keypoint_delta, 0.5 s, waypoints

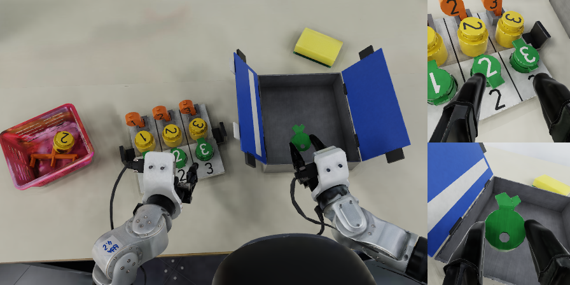R 167 583 261, -30 19 93, 94 -13 33, 36. L -64 607 225, 21 52 83, 98 -15 -15, 39. Camera 682, 0 91 41, 100 0 0

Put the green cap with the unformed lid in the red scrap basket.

R480527448434450442354449432 L455458522586509393626530433
